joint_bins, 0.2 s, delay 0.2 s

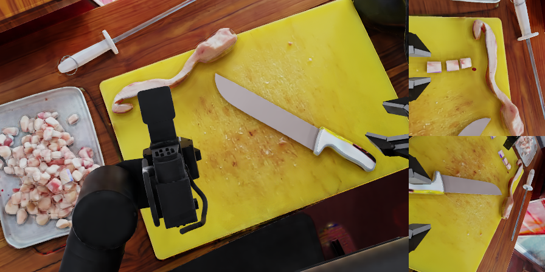R joints 81 -63 -39 -137 -42 16 11, 248 -285 127, 50 48 -72, 69 -72 0, 55. L joints 2 18 -27 -124 86 61 86, 308 70 74, 42 -2 -91, -5 -100 0, 29. Camera 163 45 836, 19 -5 -98, -25 -97 0

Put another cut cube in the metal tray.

128 128 128 128 128 128 128 134 127 129 124 137 114 121 112 60
